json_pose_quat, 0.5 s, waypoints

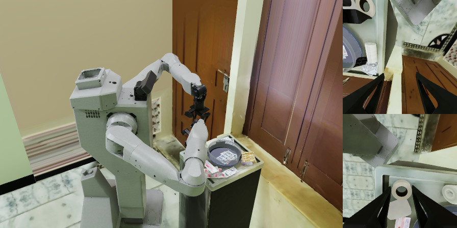R 376 23 19, -13 16 -98, 77 64 1, 48. L 417 194 127, 5 4 -100, -69 72 -1, 73. Base. Head -6 47. Camera 306 -1476 1309, -3 82 -56, 100 4 0
{"right": {"position": [0.376, 0.023, 0.019], "rotation": [0.092, -0.421, -0.901, -0.047], "gripper": 0.048}, "left": {"position": [0.417, 0.194, 0.127], "rotation": [0.029, -0.372, 0.928, 0.008], "gripper": 0.073}, "base": [0.000, 0.000, 0.000], "head": [-0.100, 0.826]}

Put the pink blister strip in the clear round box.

{"right": {"position": [0.374, 0.020, 0.018], "rotation": [0.095, -0.424, -0.900, -0.037], "gripper": 0.054}, "left": {"position": [0.417, 0.194, 0.126], "rotation": [0.030, -0.372, 0.928, 0.007], "gripper": 0.072}, "head": [-0.100, 0.829]}
